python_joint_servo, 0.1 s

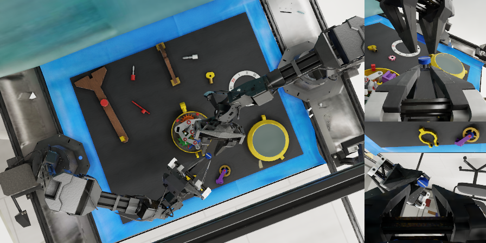R joints 5 -1 24 47 40 85, -134 -35 197, -51 49 -71, -42 -86 -29, 30. L joints -41 24 21 101 69 -149, -160 -12 172, 45 -88 -13, -85 -47 24, 14. Camera -108 43 1361, 7 -2 -100, -35 -94 0
right.servo_j([0.086, -0.011, 0.420, 0.817, 0.691, 1.479])
right.gripper.move(0.030)
left.servo_j([-0.716, 0.417, 0.364, 1.761, 1.200, -2.609])
left.gripper.move(0.014)

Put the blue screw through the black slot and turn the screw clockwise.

right.servo_j([0.112, 0.028, 0.405, 0.824, 0.658, 1.467])
right.gripper.move(0.031)
left.gripper.move(0.000)
